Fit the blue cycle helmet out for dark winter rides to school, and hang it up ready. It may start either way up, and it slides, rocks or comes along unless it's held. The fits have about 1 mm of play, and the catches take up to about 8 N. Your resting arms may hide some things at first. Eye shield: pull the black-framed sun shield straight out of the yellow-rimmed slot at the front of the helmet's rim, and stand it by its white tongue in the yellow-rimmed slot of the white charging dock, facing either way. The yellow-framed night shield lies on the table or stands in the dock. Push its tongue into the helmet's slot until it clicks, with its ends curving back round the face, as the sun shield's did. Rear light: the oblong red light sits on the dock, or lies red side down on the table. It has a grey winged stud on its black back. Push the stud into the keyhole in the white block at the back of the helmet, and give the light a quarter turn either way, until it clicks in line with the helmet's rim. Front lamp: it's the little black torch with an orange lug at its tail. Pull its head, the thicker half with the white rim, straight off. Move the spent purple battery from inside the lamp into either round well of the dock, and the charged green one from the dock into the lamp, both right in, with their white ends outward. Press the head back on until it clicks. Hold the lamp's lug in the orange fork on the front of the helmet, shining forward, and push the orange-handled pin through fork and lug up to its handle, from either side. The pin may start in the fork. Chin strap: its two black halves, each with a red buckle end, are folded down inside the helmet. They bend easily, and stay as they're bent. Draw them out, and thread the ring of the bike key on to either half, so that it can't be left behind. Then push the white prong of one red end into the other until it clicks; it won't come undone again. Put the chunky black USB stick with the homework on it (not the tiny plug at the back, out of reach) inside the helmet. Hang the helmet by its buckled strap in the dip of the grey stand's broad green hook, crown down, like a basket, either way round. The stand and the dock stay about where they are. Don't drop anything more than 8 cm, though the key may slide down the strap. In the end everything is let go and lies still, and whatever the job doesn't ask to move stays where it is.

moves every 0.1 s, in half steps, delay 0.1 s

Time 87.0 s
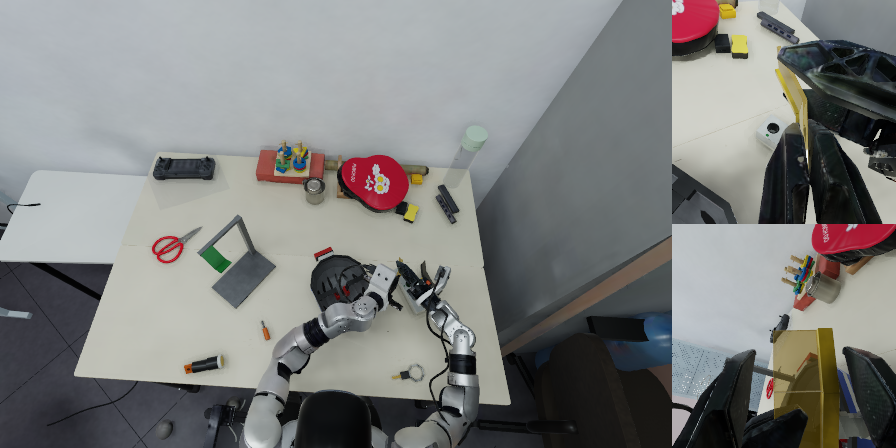C560 R545719344445505584537591519055e573719258 L544721336561538570579482441003e476714285

hold
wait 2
R518502475
R535500450
R542490433
R542500439511500485500
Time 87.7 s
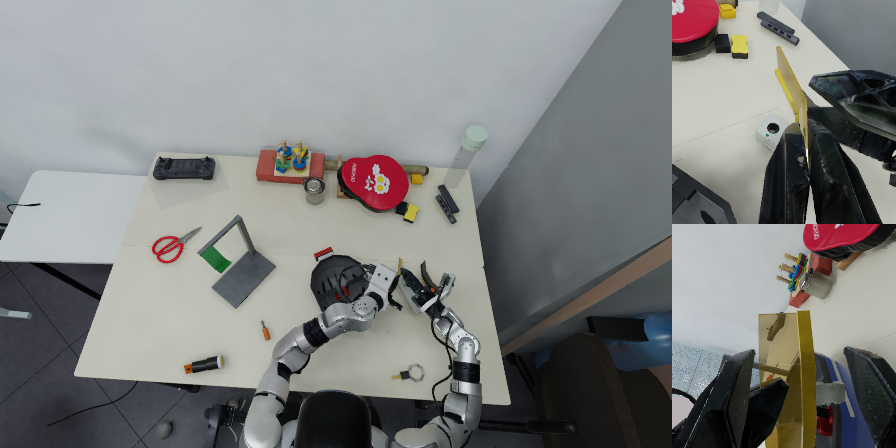C560 R550721337446506584537591517055e574721253 L544721336561538570579482441003e476714285

R543520447518504473500
R528520466514502475500e496518466
R520518469514502471500e492520468
R518526461516502465500
R511536451515502457500 L483504483497510510498
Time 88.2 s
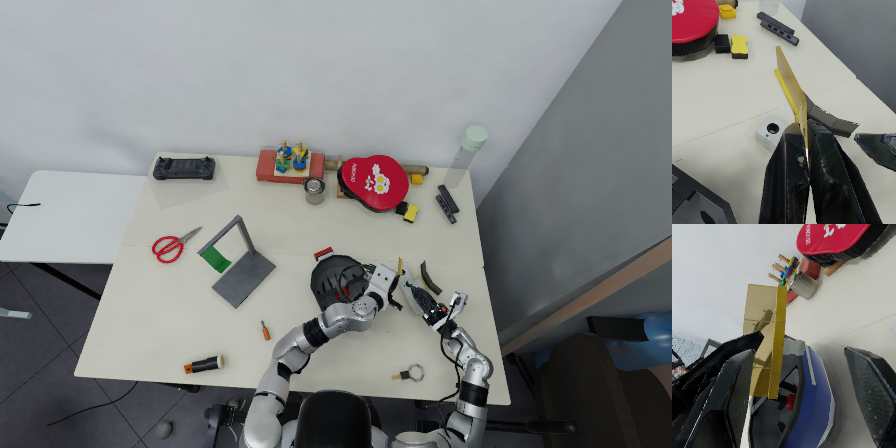C560 R556727327449509585554581524055e574725243 L544721336561538570579482441003e474714285

R501530454517500457500 L464506468495522520498
R487524455515498457494 L457508455491530525498
R481522455515498457494 L463508446492534527498
R469520458515496457494 L468504444491536525498
R463520458513496455500 L469504446490536527498
